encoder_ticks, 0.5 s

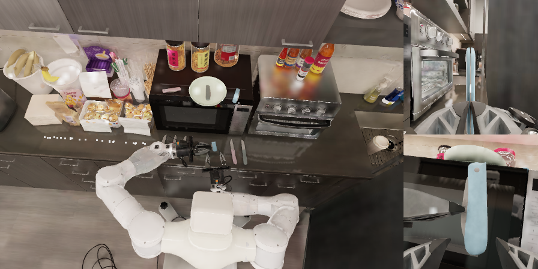R joints -43 -58 -14 -101 16 -18 -84, 445 -7 129, 90 20 38, 15 -98 16, 43. L joints 19 -39 14 -82 -90 -34 -52, 449 18 159, 14 -98 15, -99 -14 3, 1. Camera -84 34 1216, 50 3 -87, 10 -100 2
1558,1389,1888,898,2234,1841,1088,43,2264,1601,2204,1114,1025,1667,1454,1

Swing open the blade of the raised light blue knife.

1528,1428,1939,880,2206,1933,1170,44,2135,1674,2235,1023,1120,1859,1512,0
